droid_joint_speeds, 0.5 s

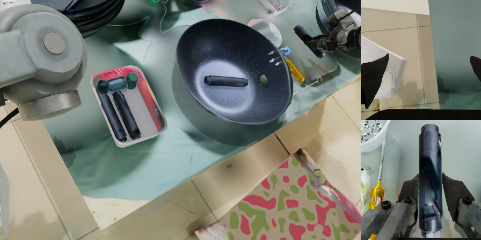R joints 30 44 -97 39 79 -15 -30, 731 -515 75, 59 9 -81, 45 -86 23, 26. L joints -39 -29 78 -118 -148 7 -72, 486 261 151, 41 14 -90, 31 -95 0, 92. Camera 152 197 701, 42 -33 -84, -15 -94 30

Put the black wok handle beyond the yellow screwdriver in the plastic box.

[0.36, -0.36, 0.26, 1.10, 0.08, -0.62, 0.67, 0.84, 0.00, 0.00, 0.00, 0.00, 0.00, 0.00, 0.00, 0.00]
